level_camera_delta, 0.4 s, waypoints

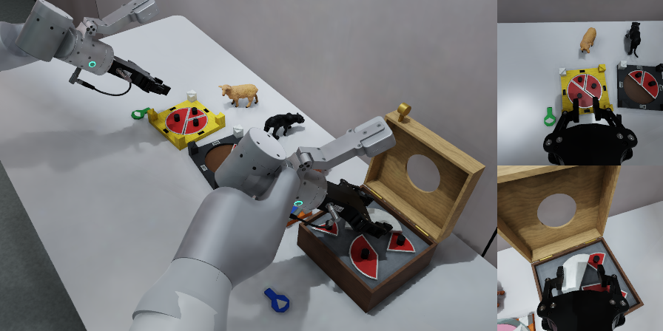R 194 615 517, 76 61 21, 28 -2 -96, 55. L -178 595 829, 58 70 42, 61 -2 -79, 22. Camera 717, 0 70 71, 100 0 0

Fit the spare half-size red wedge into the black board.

R503499510502526497501 L500500500500500500501
